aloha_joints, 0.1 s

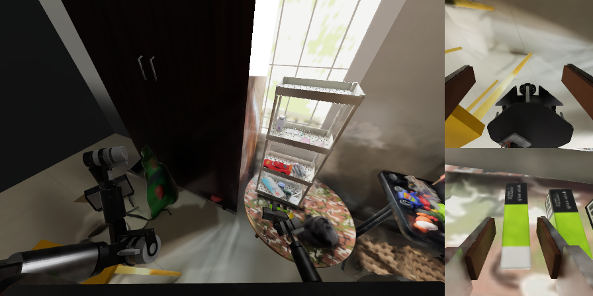R joints 105 -103 -82 -59 -42 27 35, 640 -324 24, 74 -21 -64, -28 -96 0, 36. L joints -117 -109 86 -114 33 143 -21, 474 469 335, -10 1 -99, 66 -75 -8, 74. Torso joints 440. Base. Camera 131 0 966, 78 1 -63, 0 -100 -2
[-2.036, -1.904, 1.494, -1.995, 0.570, 2.488, -0.374, 1.00, 1.830, -1.790, -1.436, -1.035, -0.732, 0.472, 0.614, 0.48, 0.440, 0.000, 0.000, 0.000]

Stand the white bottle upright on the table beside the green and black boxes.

[-2.036, -1.904, 1.494, -1.995, 0.570, 2.488, -0.374, 1.00, 1.829, -1.789, -1.437, -1.037, -0.727, 0.472, 0.610, 0.48, 0.440, 0.000, 0.000, -0.001]
